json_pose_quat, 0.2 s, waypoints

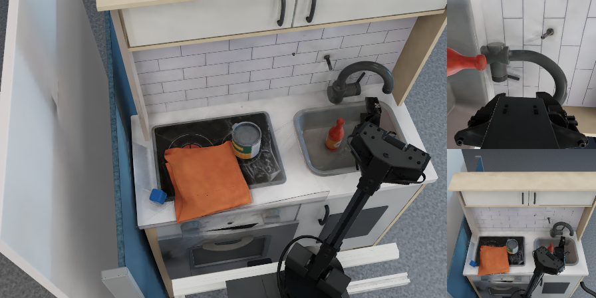R 303 -228 76, 96 -25 -9, 9 -1 100, 38. Camera -186 214 886, 50 -13 -86, -24 -97 0
{"arm": {"position": [0.303, -0.228, 0.076], "rotation": [0.536, 0.582, 0.453, 0.410], "gripper": 0.038}}

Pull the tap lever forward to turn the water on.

{"arm": {"position": [0.310, -0.243, 0.066], "rotation": [0.621, 0.451, 0.558, 0.314], "gripper": 0.029}}
